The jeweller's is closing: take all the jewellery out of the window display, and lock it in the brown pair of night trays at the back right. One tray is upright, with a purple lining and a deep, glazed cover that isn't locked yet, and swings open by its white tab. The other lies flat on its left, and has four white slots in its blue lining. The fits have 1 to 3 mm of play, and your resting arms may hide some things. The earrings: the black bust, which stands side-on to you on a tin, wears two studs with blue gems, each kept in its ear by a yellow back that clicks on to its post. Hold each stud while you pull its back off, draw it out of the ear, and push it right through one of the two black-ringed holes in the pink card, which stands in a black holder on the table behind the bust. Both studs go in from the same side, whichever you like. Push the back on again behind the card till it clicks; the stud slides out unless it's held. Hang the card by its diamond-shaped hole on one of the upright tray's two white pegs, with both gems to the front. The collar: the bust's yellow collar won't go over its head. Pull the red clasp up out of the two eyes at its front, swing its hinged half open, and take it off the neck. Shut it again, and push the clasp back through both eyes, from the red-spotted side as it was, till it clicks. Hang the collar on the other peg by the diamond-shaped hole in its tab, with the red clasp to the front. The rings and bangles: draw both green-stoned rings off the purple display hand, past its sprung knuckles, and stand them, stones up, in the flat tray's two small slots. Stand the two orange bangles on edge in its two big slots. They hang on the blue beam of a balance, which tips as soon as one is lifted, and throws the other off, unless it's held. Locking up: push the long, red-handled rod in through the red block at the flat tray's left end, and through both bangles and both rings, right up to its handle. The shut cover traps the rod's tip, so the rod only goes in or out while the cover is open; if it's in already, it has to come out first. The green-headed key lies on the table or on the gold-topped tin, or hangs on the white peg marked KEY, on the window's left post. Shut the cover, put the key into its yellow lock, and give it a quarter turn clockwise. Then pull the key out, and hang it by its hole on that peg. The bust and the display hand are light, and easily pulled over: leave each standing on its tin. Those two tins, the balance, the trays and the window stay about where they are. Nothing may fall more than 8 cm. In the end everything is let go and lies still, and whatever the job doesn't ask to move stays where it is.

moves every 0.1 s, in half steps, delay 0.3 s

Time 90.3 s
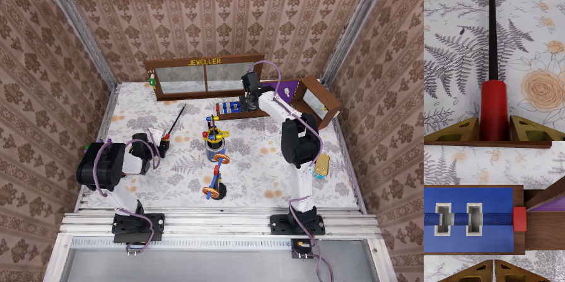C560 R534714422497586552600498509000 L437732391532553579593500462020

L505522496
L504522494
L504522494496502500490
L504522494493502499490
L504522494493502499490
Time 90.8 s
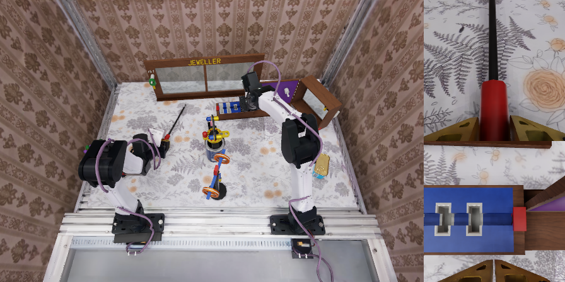C560 R534714422497586552600498509000 L437734391532552579593501462020

L503522492493502499490
L504522494493502499490
L505522491493502499490
L505522491493502499490
L504522494493502499490
L504522494493502499490
L504522494493502499490
L504522494493502499490
L504522494493502499490
L504518494496502500490
L505510496
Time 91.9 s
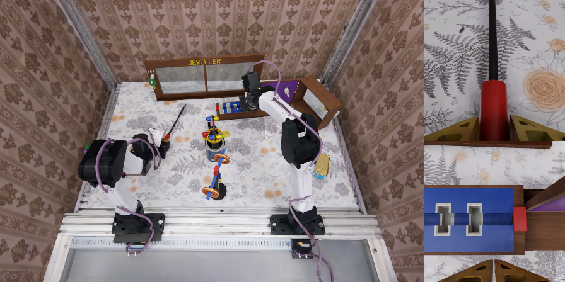C560 R534714422497586552600498509000 L437734391532552579593501462020

L505510496
L504510494
L504510494
L504512494
L504512494
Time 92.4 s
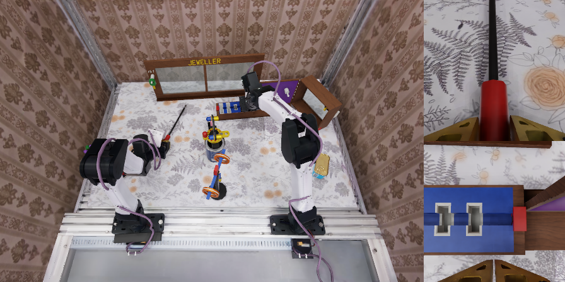C560 R534714422497586551600498509000 L437735391532552579593500462020

L504510494
L504510494496502500490
L504510494496502500490
L504510494
L504510494496502500521
L503512492494502501521
L504510494496502500518
L504510494
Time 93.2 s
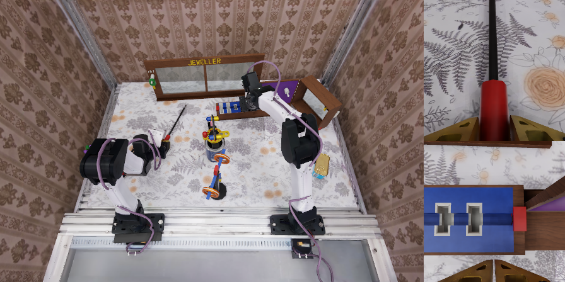C560 R534714422497586551600498509000 L437735391532552579593501462021

L501510493
L502510495
L501510493
L501510493
L502510495
